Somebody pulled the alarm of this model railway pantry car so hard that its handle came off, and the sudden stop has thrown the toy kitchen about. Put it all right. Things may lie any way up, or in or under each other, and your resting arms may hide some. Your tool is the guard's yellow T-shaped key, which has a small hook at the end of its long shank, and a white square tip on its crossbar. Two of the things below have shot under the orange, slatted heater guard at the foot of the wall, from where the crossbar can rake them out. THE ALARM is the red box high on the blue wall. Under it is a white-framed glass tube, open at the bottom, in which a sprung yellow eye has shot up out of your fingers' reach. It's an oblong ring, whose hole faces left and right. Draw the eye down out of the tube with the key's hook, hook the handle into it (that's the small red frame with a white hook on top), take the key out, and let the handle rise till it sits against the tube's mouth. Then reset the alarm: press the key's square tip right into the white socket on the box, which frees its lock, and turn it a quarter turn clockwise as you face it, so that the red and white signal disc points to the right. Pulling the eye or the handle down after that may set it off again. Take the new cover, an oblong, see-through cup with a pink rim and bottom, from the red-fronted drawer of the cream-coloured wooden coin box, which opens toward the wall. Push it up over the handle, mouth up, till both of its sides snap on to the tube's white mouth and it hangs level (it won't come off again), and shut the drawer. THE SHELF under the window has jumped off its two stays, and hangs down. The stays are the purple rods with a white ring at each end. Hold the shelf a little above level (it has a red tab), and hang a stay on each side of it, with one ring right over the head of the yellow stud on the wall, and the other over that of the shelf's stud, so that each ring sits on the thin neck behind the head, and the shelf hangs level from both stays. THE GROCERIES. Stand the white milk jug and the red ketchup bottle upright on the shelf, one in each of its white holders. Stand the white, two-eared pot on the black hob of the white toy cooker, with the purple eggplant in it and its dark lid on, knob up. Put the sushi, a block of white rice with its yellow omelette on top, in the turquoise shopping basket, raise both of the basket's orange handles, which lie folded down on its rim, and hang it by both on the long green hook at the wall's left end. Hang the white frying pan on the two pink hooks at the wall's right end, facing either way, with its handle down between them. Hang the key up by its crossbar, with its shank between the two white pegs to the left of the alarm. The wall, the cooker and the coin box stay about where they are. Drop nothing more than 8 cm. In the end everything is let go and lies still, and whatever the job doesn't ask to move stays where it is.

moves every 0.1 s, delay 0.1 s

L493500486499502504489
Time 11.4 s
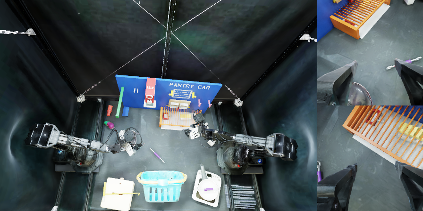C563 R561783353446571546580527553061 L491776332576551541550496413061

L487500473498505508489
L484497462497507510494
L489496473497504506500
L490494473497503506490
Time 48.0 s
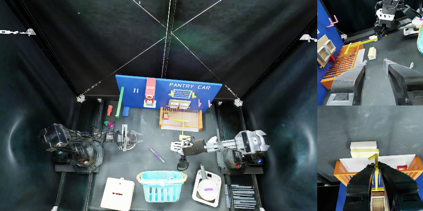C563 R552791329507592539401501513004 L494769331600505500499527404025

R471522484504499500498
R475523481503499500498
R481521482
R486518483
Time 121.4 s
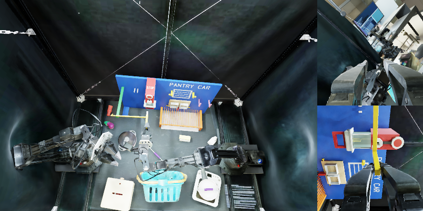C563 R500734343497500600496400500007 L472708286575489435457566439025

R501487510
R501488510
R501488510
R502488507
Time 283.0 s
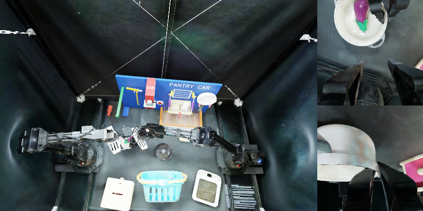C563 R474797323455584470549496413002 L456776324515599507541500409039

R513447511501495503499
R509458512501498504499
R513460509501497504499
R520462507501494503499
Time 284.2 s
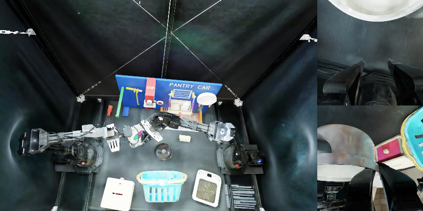C563 R495768323460583461567497426002 L455777328513599508526505403040

R535477494500491501499 L490509515503512506500
R525482497500494501499 L491509511502508505500
R526485497500493501499 L490509510502508505500
R531487494500491501499 L489510512503511506500
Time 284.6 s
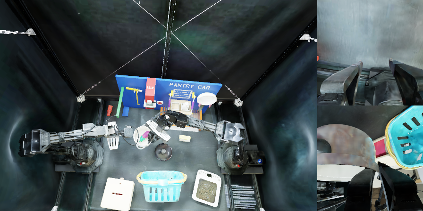C563 R505762320464583457574497433002 L453778332510599511512509401043

R537484492500490501499 L488510515503512506500
R526488495499494501499 L490509510502508505500
R527490494499494501499 L490509510502508505506
R531492492500492500499 L489510511502511506506
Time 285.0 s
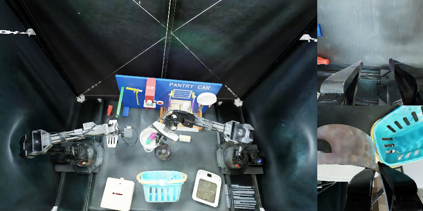C563 R516758317468582453580497441002 L451780337507599513498513401045

R537490489500490500499 L488511514502512506500
R526493493500493501499 L490509510502508505500
R526496492499493501499 L490508510502508505500
R530497491499492500499 L490509511502511505500
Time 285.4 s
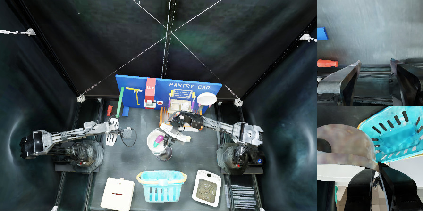C563 R527755312473582450586498449002 L450782341504599516484517403048

R536496488500490500499 L488510514502512506500
R526498492500493500499 L489509510502507505500
R526500490499493500499 L489509509502508505500
R530502487499491499499 L489510511502511505500
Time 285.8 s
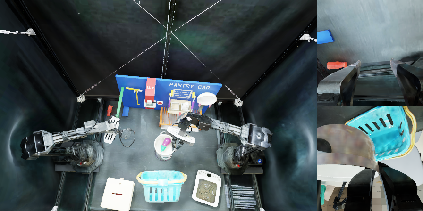C563 R538753308477582448591499458002 L448783345502598519471519406048

R536502484499490499499 L488511513502512506500
R525502488499493499499 L490509509501507505500
R525504487499492499499 L490509508501508505500
R529506484499490499499 L489509511502511505500
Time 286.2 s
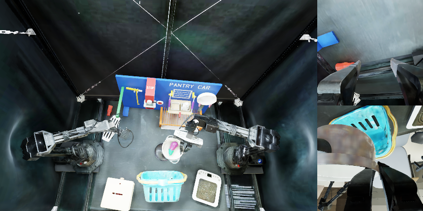C563 R547753305482582446594498466002 L446785349501598522459520411048

R534507480499489499500 L488510513503512506500
R524506486499492499499 L489509509502508504500
R523507486499492499499 L490509508501508505500
R528510483499491499500 L489509510502510505500
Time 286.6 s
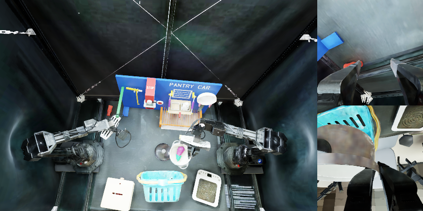C563 R558754299487582444597499476002 L444786354500597525447521418048

R533511479499490499499 L487510512502512506500
R523509485499492499499 L489509508501508505500
R522511485499492498500 L489509508501508505500
R527514483499491498500 L489510510502510505500
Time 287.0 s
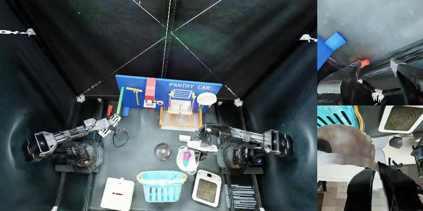C563 R568756293492582443599500485002 L443788358499596529435521427048

R532516479500490498499 L488511512502512506500
R522512485500493498499 L489509508501508505500
R521514485499493498499 L489509507501508505500
R524517483499492498500 L489510509502510505500
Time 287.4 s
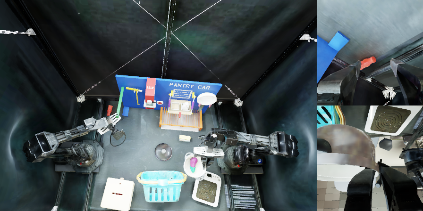C563 R579760287498582443600499495002 L441789363499595533424520438048

R529520479499490498500 L487511512502512506500
R520515484499492498499 L489509507501508504500
R519517484499493498499 L489509507501508505500
R521520481499493498500 L489510509501511505500
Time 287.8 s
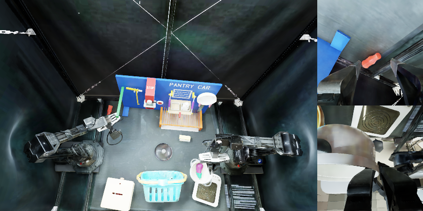C563 R588764281503582443600499504002 L439791367499593536416519450048

R525524477499491498500 L488511511502512506500
R518518483499493498500 L488510507501507504500
R515521484499495498499 L489510506501508504500
R515527482500495498499 L488511508501510505500
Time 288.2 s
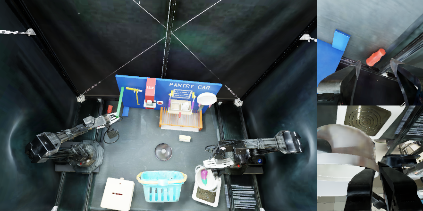C563 R595770275506582444599500511002 L437792372500592540409517462048

R518532478500494497499 L488511510502512506500
R513524484500495497500 L490509506501508505500
R512525485500496497500 L490510506501508505500
R512530483500497497500 L489511507501510505500
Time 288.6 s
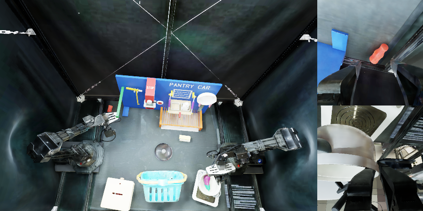C563 R601778269509583444598501517002 L436794376501590543404513475048

R514532481500496496500 L488511508501511505500
R512527484500496496499 L489509506501508504500
R507517491500498497500 L489510507501510505500
R503510496500499497500 L488511509501512506500
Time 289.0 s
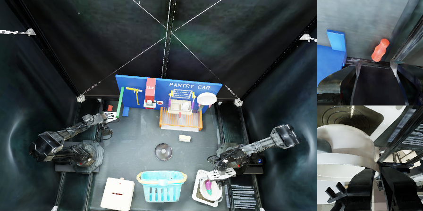C563 R605786264511582444598501521002 L434795380503589546401509489048

R501507499500499497500 L487512509501511505500
R501506500501499496500 L490510504501506503500
R501506500501500497500 L492509502500505503500
R501506500501500497500 L492508501500506504500
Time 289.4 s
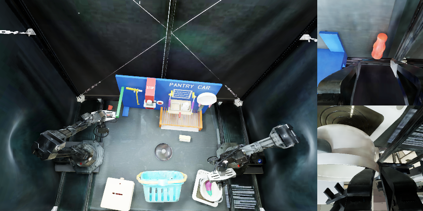C563 R605787264512582444598500521002 L432797384505588548400505501048

R501504500 L491509502500506504500
R501502500 L491509502500506503500
L492509501500506503500
L491509501500506503500
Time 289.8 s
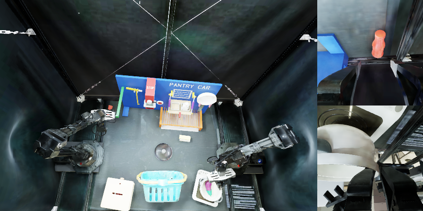C563 R605788264513582445598499521002 L431798387506586550401502510048

L492508498499503502500
L493507496
L494507494
L495507493
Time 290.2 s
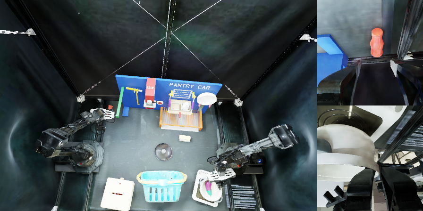C563 R605788264513582445598498521002 L430798389507586550401501514048

L494506493
L495506494
L496504495
L498503497
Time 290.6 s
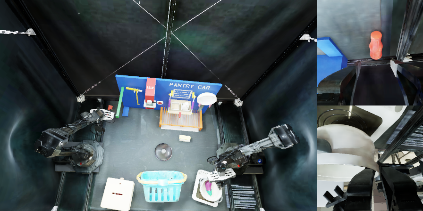C563 R605788264513582445598498521002 L429800387507587549401500513048

L498501499
hold
hold
hold
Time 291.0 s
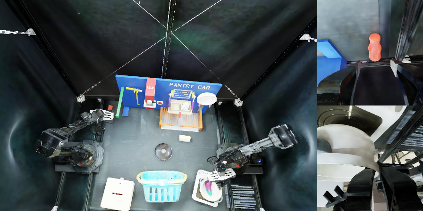C563 R605788264513582445598498521002 L429800387506587549401500513048

hold
R500508500502500499500
R501514500504500498500
R502516500505500497500
R502511500504500498500
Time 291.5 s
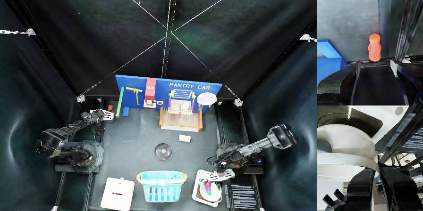C563 R605791264515584448598496521002 L429800387506587549401500513048

R502510501503500498499
R501510501503500498500
R502511501503500498500
R502511501503500499500
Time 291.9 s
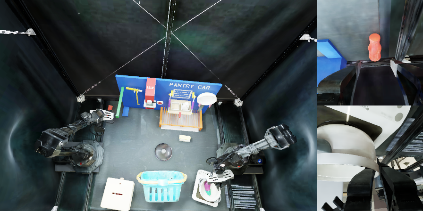C563 R605793264516585450598494521002 L429800387506587549401500513048

R502508501
R502508501
R502509502
R503509502
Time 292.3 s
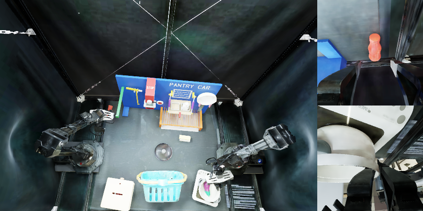C563 R605795263515586451598494521002 L429800387506587549401500513048

R504507503
R504506503502500498521
R504505503502500498521
R504504502501499499514
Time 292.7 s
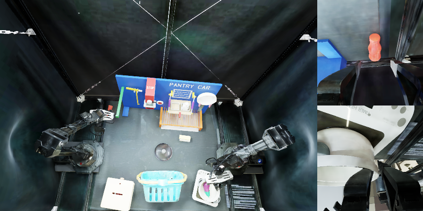C563 R605796263516586451598493521020 L429800387506587549401500513048

R503503502
R501502501
hold
hold
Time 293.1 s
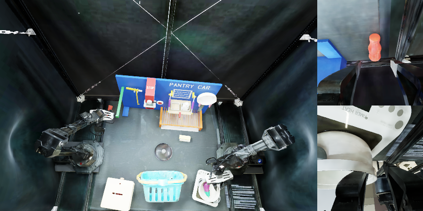C563 R606797264517586452598492521021 L429800387506587549401500513048

hold
hold
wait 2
R499490505 L501510507501500500500
R498483509 L502517513503500499500
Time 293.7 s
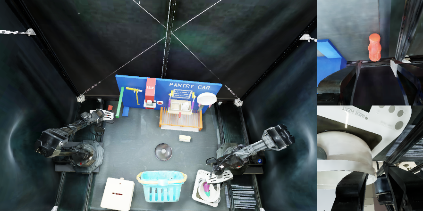C563 R606797264517586452597492522021 L429800387506587549401500513048

R495480511 L503520514503501499500
R492480509 L503517511502502501500
R492482508 L502513508501503502500
R493484507 L502509506501503501500
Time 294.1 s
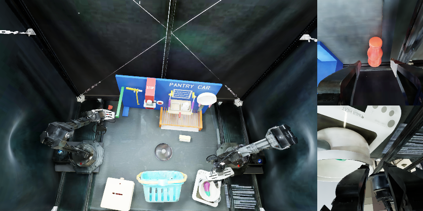C563 R606791268519586452597492523021 L429807392506585552401501511048

R493486505 L502506506
R493487504 L502505506
R493488504 L502504506
R494491503 L502502505
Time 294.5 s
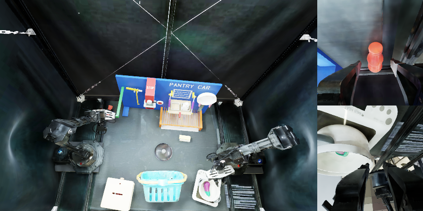C563 R606788270519586452597492523021 L429810393507585552401501512048

R494493501 L502502506
R494494500 L502503508
R494495500 L502502507
R494496499 L502501505
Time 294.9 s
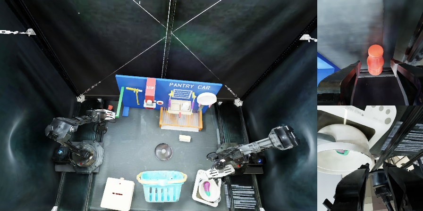C563 R605788270519586452597491523021 L429811394507585552401501512048

R494496499 L502499505
R496496500 L502498504
R497498500 L501497504
L501497504501500500460
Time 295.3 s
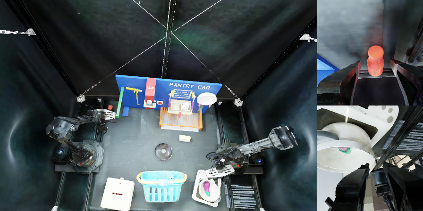C563 R604787270517586452597493522021 L430812394507585552401500513048

L501498503501500500460
L501499502501500500465
L501499501500500500472
L501500500500500501472
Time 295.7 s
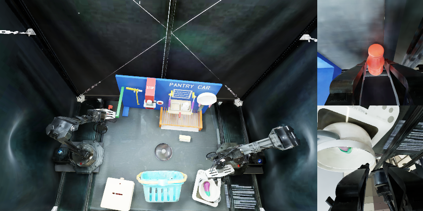C563 R604786270517586452597493522021 L430811395507585553401500513028

L500500499500500500472
hold
hold
hold
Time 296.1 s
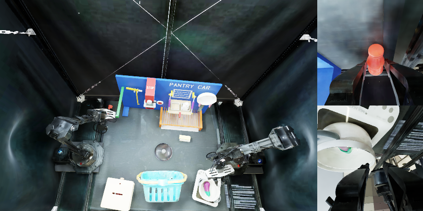C563 R604786270517586452597493522021 L430811395507585553401500513028

hold
L500490498500499500490
L501480494500499499490
L503464491500497498490
L503469490499496496490
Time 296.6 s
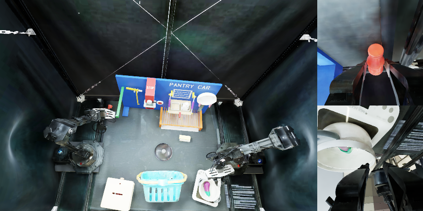C563 R604786270517586452597493522021 L429805394506585553401498515028

L508478480499493493490
L512485470499492491490
L515489462499493492490
L509494472498496496490
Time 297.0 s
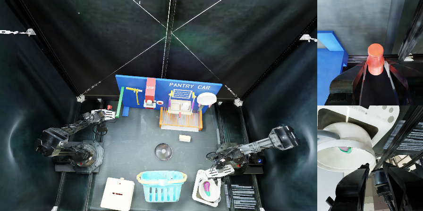C563 R604786270517586452597493522021 L433798385509584553400508505028

L511494475498494494490
L515492472498490490490
L516493474498492491490
L520492474498492491490
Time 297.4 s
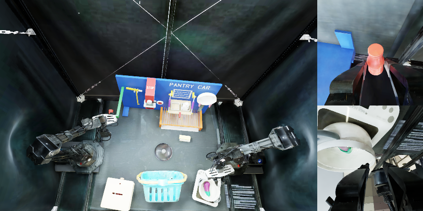C563 R604786270517586452597493522021 L439794377513584553402519496028

L521491474498488488490
L516494480499493492490
L517493482499493492490
L518492481498488490490
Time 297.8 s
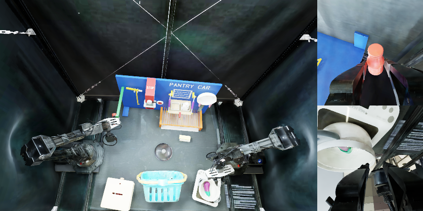C563 R604786270517586452597493522021 L445791370517582554407531481028

L526489478498487487490
L530485480499487485490
L531483483499487485490
L531483485500487485490
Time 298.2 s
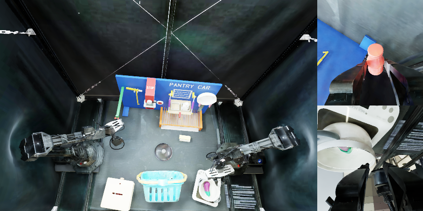C563 R604787270517586452597493522021 L452788363521581555417544466028

L531484486500486485490
L531485487499486485490
L532484488499486485490
L531484489500486485490
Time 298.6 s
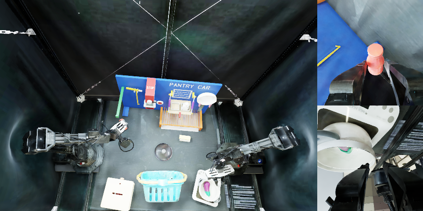C563 R604787270517586452597493522021 L462783358525577558436558450028

L531484490500486485490
L531484491500487485490
L531484492500486485490
L532484493500486484490
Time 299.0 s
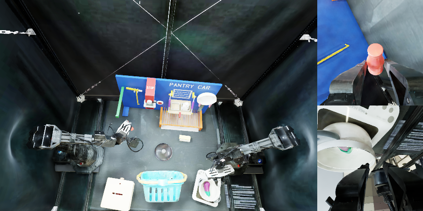C563 R604787270517586452597493522021 L473778354528573563462569438028

L533484494500486484490
L532483495500486484490
L532484496500486484490
L532484497500486484490
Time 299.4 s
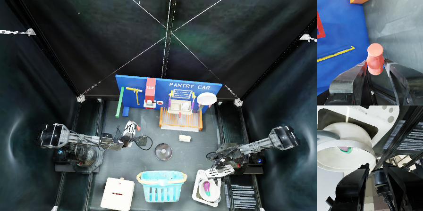C563 R604787270517586452597493522021 L483773352529568568489573432028

L532484498499486484490
L532483499499485484490
L532483500500485483490
L531483501500485483490
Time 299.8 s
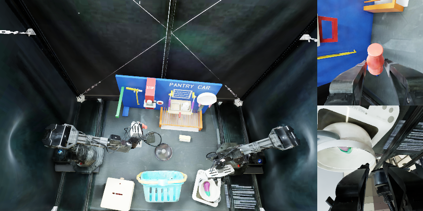C563 R604787270517586452597493522021 L493769351527564572516571431028

L531483502500486483490
L532482503500486483490
L532482504500485483490
L531482504500485483490
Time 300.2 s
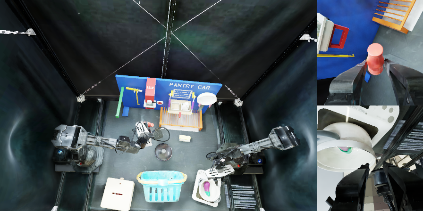C563 R604787270517586452597493522021 L503765352525560576543564436028

L530483506500485483490
L531482507500485483490
L530482510500485483490
L530482512500484483490
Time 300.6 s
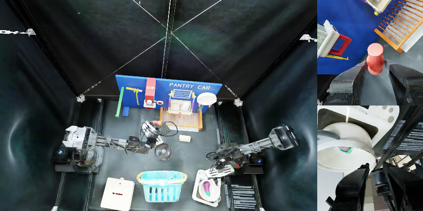C563 R604787270517586452597493522021 L514762353522556580565552445028

L529482516500484483490
L528481517500484483490
L528481519500484482490
L528481520500484482490
